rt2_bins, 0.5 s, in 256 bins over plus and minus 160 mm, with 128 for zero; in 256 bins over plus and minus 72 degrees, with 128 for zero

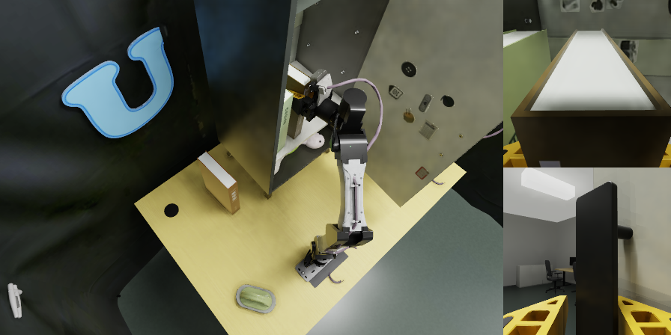R -39 -55 520, -64 61 47, 69 72 1, 29. L 358 182 541, 99 13 -3, 13 -99 0, 35. Camera -37 668 1264, 35 -29 -89, -64 -77 0

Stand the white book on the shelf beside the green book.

0 128 128 128 128 128 128 176 128 128 128 128 128 128 255
